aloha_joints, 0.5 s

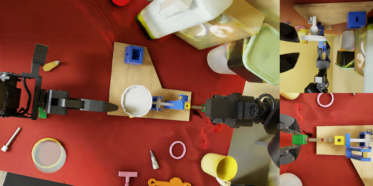R joints 63 -158 -38 -93 -51 30 42, 492 -188 87, 2 -5 -100, 98 22 0, 24. L joints -57 57 -93 -74 125 41 -55, 405 118 119, 20 -98 0, 1 1 100, 23. Camera 366 336 868, 12 -35 -93, 28 -89 37
[-0.986, 0.991, -1.622, -1.289, 2.183, 0.723, -0.959, 0.25, 1.104, -2.749, -0.657, -1.622, -0.898, 0.515, 0.733, 0.26]

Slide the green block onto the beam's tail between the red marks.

[-0.986, 0.991, -1.622, -1.289, 2.183, 0.723, -0.959, 0.26, 1.120, -2.746, -0.678, -1.619, -0.893, 0.525, 0.735, 0.00]
